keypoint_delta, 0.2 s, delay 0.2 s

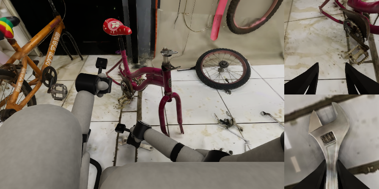R -75 731 339, -30 95 8, 32 2 95, 16. L -202 453 504, -10 67 74, 98 19 -4, 39. Base. Camera 749, -2 73 69, 100 3 0

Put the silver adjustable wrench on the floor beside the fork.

R495491504488499482504499527 L500500500504501500496499500
